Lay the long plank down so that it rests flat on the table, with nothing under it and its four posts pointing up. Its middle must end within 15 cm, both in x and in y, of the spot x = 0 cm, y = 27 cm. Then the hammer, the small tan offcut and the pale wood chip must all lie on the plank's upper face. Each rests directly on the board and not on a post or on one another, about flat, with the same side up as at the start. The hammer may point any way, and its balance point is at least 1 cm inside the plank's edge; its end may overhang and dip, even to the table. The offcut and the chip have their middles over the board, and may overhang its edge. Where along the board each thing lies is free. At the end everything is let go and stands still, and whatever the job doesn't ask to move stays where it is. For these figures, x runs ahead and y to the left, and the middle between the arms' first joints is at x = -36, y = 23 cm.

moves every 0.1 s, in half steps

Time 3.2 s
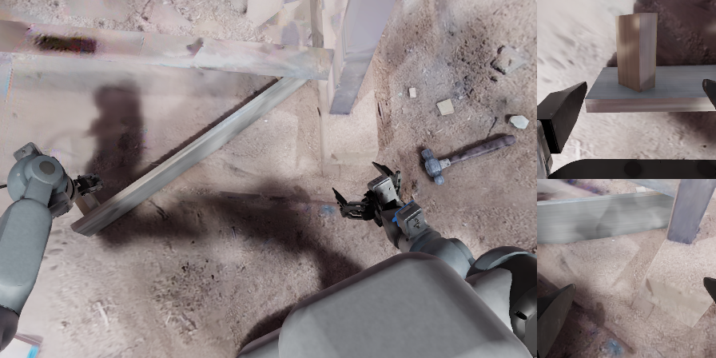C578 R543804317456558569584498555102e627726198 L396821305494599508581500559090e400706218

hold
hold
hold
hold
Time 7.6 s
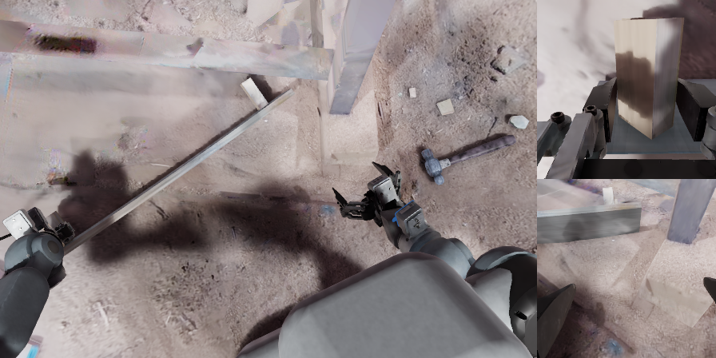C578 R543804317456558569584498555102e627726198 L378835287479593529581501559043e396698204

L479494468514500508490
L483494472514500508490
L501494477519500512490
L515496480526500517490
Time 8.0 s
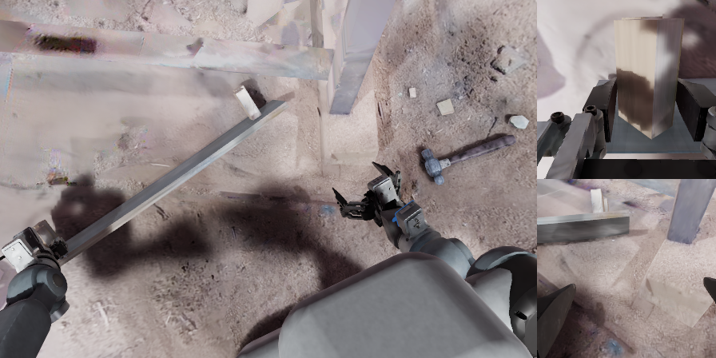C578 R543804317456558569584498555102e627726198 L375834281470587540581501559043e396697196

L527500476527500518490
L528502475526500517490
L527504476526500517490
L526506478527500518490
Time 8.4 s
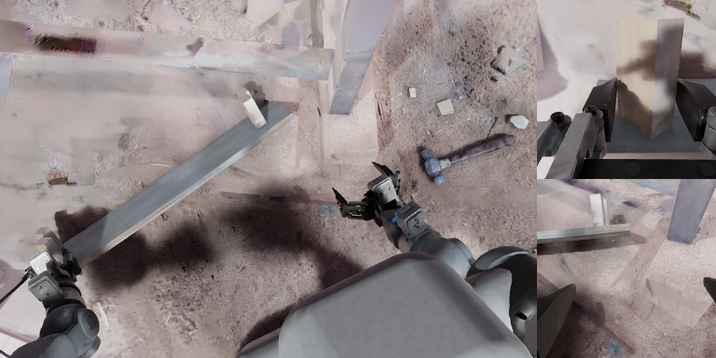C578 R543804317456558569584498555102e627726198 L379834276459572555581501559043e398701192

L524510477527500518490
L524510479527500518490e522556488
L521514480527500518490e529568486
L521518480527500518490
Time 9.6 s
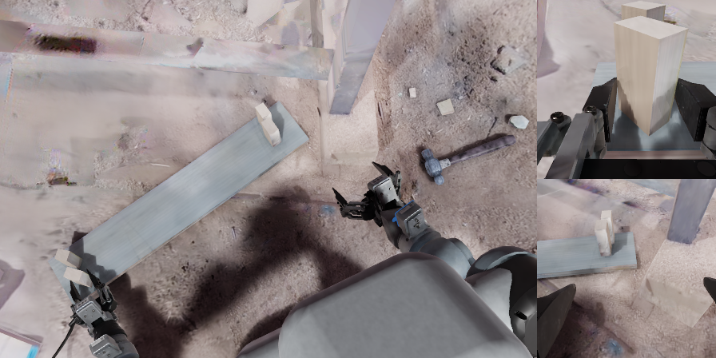C578 R543804317456558569584498555102e627726198 L389845266446538575581500558043e425735170

L499516487e537520478
L502518486e540522475
L499512487
L499508491
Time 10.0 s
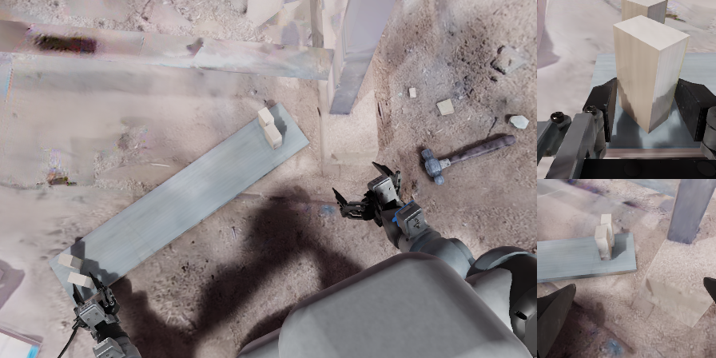C578 R543804317456558569584498555102e627726198 L390848264446538575581500558043e430738167

L499510493
L499514491e537520483
L499514491e545522479
L501514487
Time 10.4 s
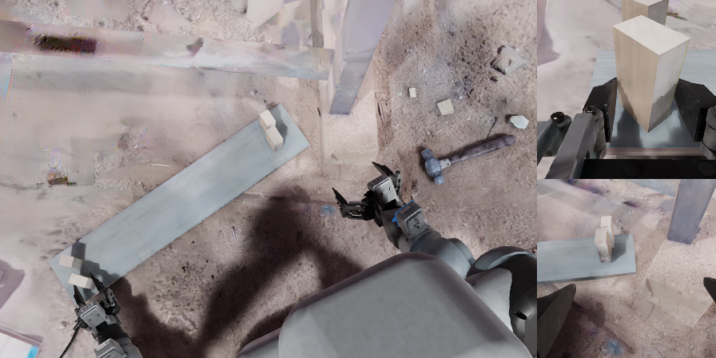C578 R543804317456558569584498555102e627726198 L390850264446537575581500559043e435741166

L503512488498498499540
L502510490498498499540
L504508491498498499537
L503504497500500500519
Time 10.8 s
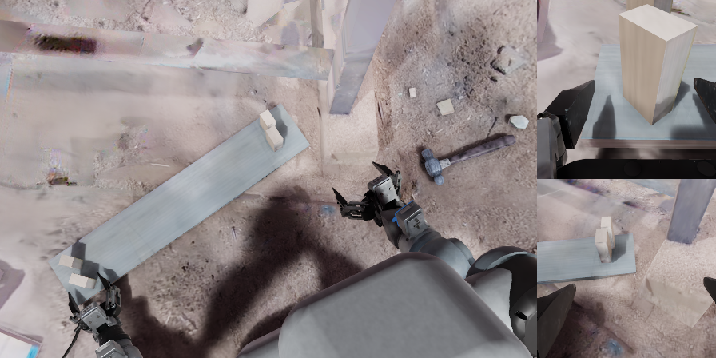C578 R543804317456558569584498555102e628726198 L390851262445538574580500559080e436742165

L503502499500500500505
L503502499
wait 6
R527510507498486495495 L512490486
R554518516496474488495 L522478472
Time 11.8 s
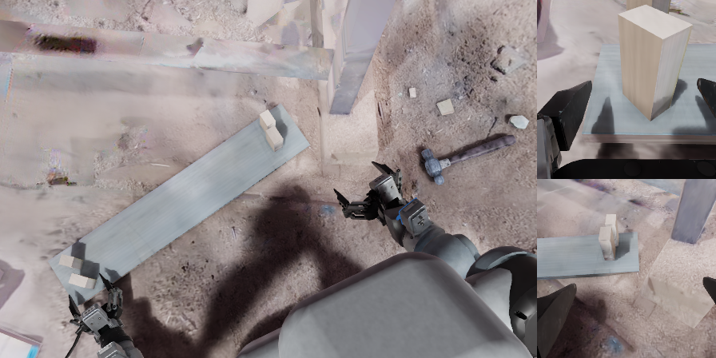C578 R546805318453560565580498560100e631725201 L391850260445538574580500560083e437741164

R553516517498482488500 L518484477
R549516513497482490495 L519482480e526490459
R557522513495474487500 L521474474e534488449
R552518517498482488500 L513484473
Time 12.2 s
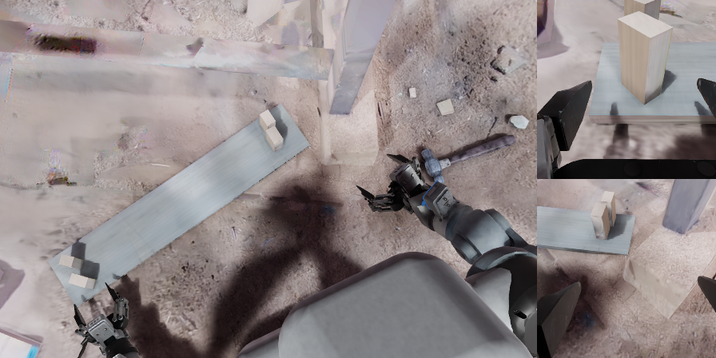C578 R556808321448565556569493572094e642720212 L396846255445538575581500559083e440738156

R550518516497482490494 L512482477
R558524511494474489495 L515474474
R553516517498482488500 L515484478e532490463
R550520514498482488494 L517484479e543492459
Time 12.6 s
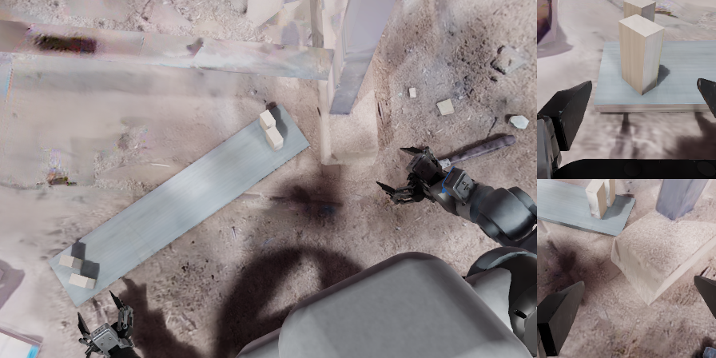C578 R565811323445570546557491582089e649715221 L400843251446538575581500559083e443735150

R556526512495474487495 L515476467
R551520519497482490500 L511482474
R549520518497482490494 L515482478e528486468
R557528513495474487495 L517474474e539482462
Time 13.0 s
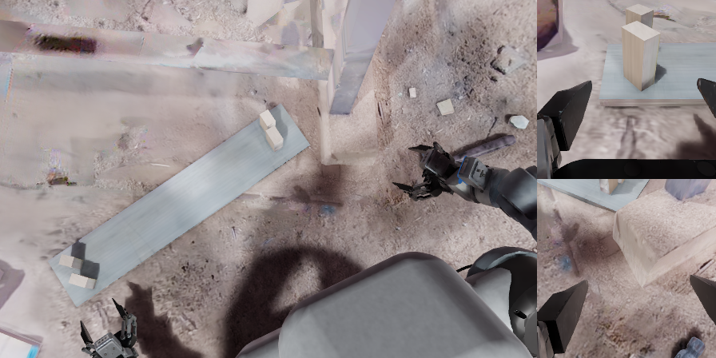C578 R574815325443575534541490591083e654711232 L403839246445538575581500559083e447732144

R548520520497484490500 L513486473
R547524517497482490495 L514484476
R553532513496472488495 L519476473
R548522520498482488500 L515484478e542488472
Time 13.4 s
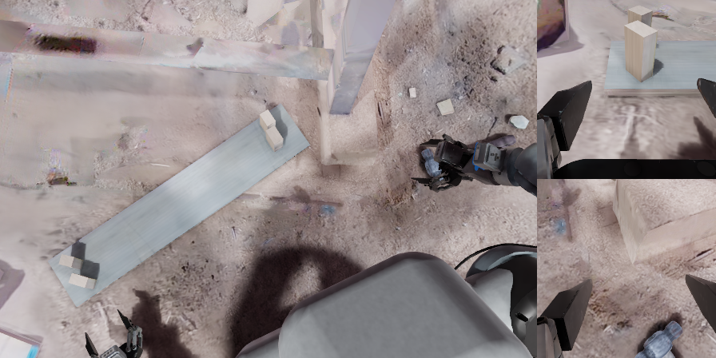C578 R583820328444580524526489596078e657707244 L407836240445538575581500559083e451728139

R548526515497484490494 L515484478e553490470
R552536510496474490495 L515476469
R547528517497482490500 L511484474
R545528516496482488495 L514484477e537484478
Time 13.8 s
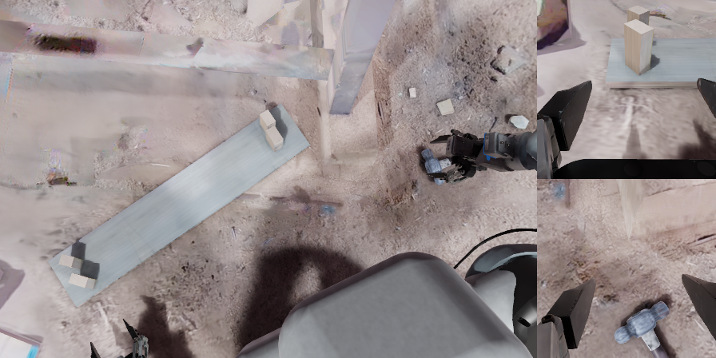C578 R591824331446583516513490599073e658706252 L410833236445539574580500559083e457726135

R552538510495474487495 L518476473e548480472
R543526517497482490500 L515486474
R545530516497482490494 L502494490
R551538512496474488495 L497494503e529504497
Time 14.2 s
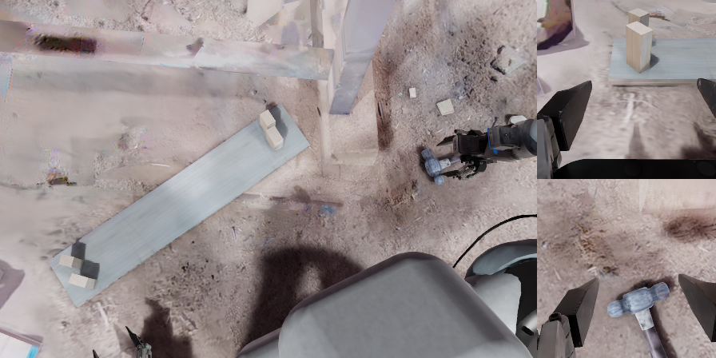C578 R600832332451587503493493599066e656709262 L413830232445538574581500559083e464723131

R543526517497484490500 L497496503e538506496
R539524516497486492495 L494498498
R541530510497480490495 L494498500
R541528517497482490500
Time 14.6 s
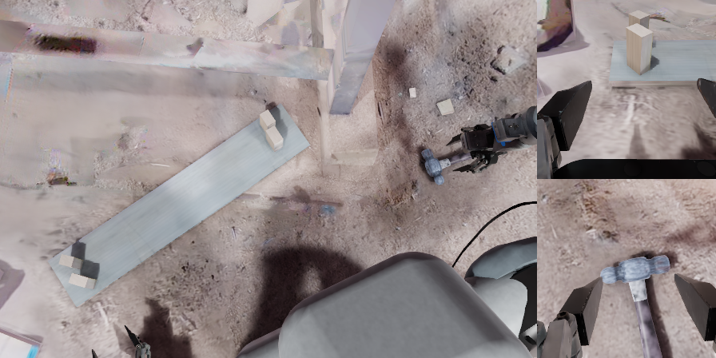C578 R608837334458590495479496598061e652713268 L413830232445538574580500559083e468724131

R522516509498490495500 Le541508500
R518514509500492496495 Le548510500
R522516505498490495495 L496500494
R519514506498492495500
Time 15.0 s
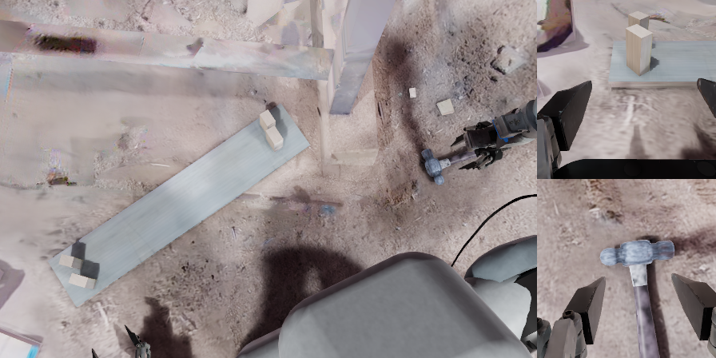C578 R612840335461592491472498596057e650716271 L412830232445538574580500559083e472725131

R517512507499494497500
R513510505499494497500 Le540508501
R516510504499494497500 Le544510503
R513508505499494497500
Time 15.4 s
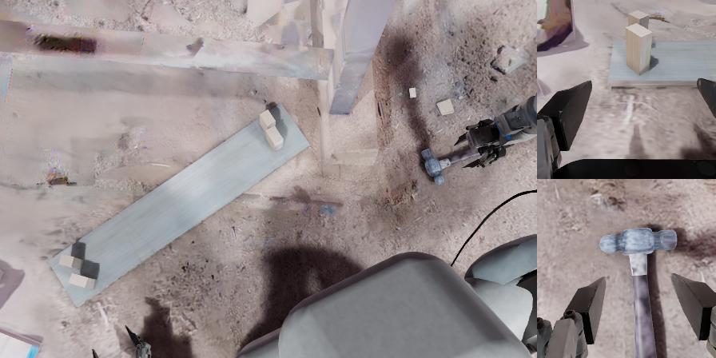C578 R615842336464592488467499594056e648718274 L413830232445538574580500560083e477726131

R514510503499494497500
R507508503
R504504500 Le529506503
Le527506502
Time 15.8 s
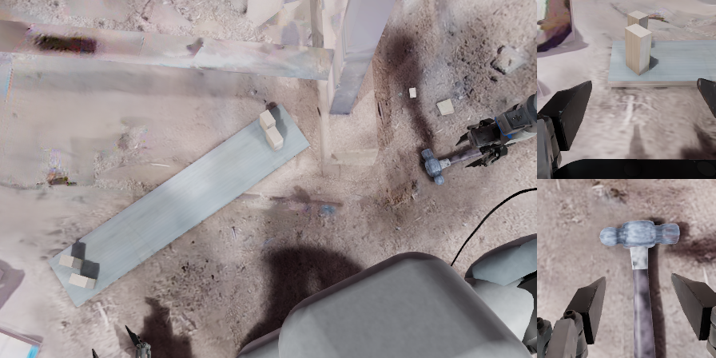C578 R617843337465593487465500594056e647719275 L413830232445538575581500559083e479726131

hold
hold
hold
hold
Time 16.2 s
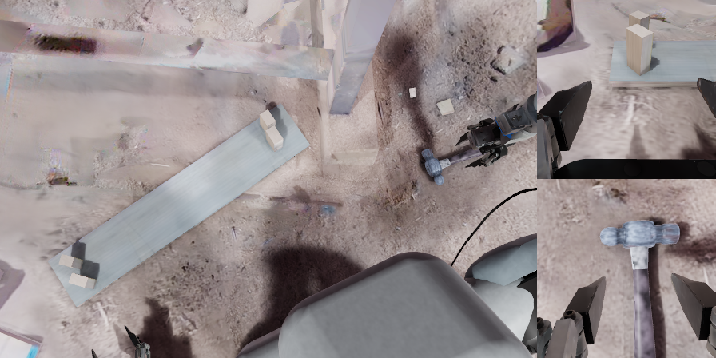C578 R617843337465593487465500594056e647719275 L412830232445538574580500559083e480726131

hold
hold
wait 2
R488528502501500498494
R476556501501500498494
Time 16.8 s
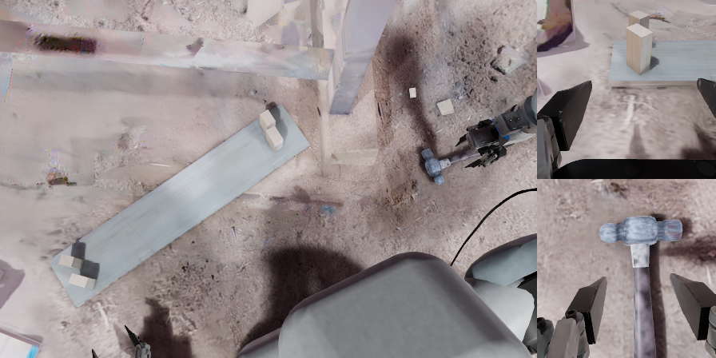C578 R617845337466593487465500594055e646720275 L412830232445538574580500559083e480727131

R470554499
R478548500
R484550502
R484538498
